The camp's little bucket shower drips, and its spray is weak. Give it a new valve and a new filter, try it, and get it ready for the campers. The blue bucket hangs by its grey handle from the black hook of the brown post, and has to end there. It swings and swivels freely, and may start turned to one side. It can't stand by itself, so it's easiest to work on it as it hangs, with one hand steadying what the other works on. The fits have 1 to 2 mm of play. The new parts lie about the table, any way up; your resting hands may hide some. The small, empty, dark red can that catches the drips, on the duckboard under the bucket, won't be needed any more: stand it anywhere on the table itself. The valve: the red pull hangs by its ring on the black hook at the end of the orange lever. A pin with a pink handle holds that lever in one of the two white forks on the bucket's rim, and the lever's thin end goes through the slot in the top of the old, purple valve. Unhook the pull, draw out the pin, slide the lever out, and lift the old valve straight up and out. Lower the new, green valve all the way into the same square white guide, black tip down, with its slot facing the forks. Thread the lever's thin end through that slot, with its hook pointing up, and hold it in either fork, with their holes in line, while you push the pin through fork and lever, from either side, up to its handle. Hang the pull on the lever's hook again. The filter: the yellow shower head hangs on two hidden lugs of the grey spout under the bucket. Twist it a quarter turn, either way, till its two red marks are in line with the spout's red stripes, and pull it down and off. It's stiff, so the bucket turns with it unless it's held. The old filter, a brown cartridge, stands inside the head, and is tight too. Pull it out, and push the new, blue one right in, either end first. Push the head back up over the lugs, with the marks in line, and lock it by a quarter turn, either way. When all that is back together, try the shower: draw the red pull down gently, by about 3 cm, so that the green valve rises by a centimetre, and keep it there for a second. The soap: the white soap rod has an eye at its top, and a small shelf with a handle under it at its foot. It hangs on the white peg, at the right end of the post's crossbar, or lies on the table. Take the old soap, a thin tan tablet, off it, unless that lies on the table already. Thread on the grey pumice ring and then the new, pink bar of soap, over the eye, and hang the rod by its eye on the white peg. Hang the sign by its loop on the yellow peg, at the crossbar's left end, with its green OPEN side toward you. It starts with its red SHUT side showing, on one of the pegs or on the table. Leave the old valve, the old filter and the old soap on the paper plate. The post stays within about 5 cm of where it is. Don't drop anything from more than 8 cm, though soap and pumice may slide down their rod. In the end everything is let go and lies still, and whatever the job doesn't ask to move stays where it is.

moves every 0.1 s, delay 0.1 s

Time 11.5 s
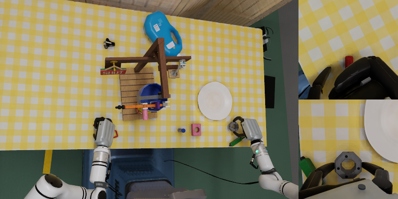C575 R678748237475597500499499600049e682645176 L506750237475596514547500588065e467668195

R466493508501487500490 L509490508497499491500
R468495508501488500490 L510495508496499491500
R467495508501487499490 L510499509496499490500
R466495509501487499490 L510500509496499490500
R466496508501487499490 L509501509496499491500
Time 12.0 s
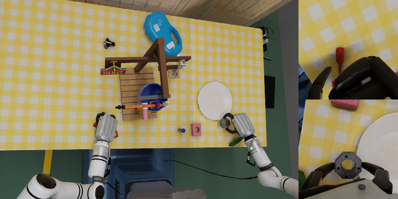C575 R662746241476597497478498598049e681642180 L511748240492599507544498590065e464661197

R465497507501487500490 L509500509496499490500
R464497507501487500490 L509501509496499490500
R464499506501488500490 L509501510497499491500
R463499506501488500490 L510500509497499491500
R462499506501487501490 L510500509497499490500
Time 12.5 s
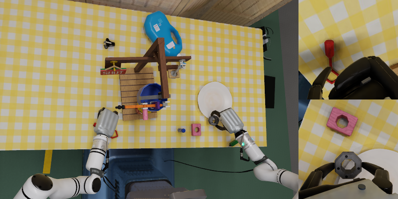C575 R643744245478597493455497589049e678642187 L517749244513599498541496591065e463658197

R477499504501492501490 L506500506498500494500
R479500503501492500490 L505500506498500495500
R472501504501490500490 L508500507497499492500
R463500506501487501490 L509500509497499491500
R478500504501493500490 L505500506498499495500
